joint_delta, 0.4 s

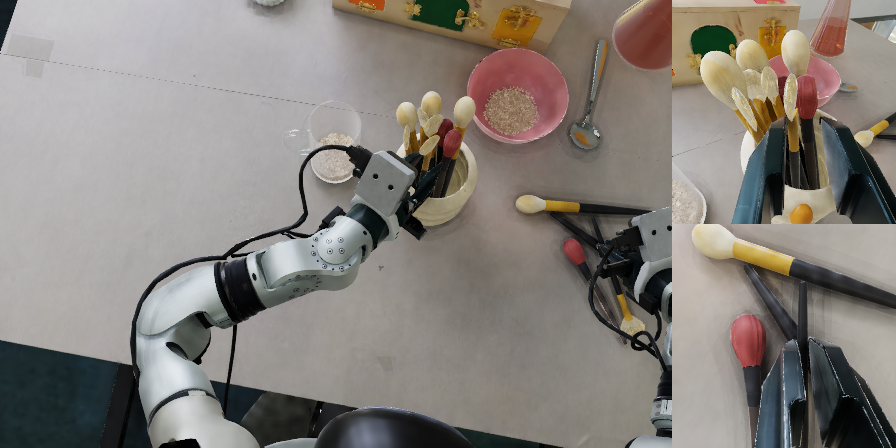R joints -46 -52 26 37 31 33 45, 371 -237 25, 52 42 -74, 52 -85 -12, 5. L joints -49 42 -45 -13 -71 19 34, 383 20 138, 86 -44 -25, -42 -90 12, 21. Camera 91 54 908, 24 6 -97, 25 -97 0

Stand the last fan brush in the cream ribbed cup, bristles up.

R497476495448510557500495 L502503497496500497500499
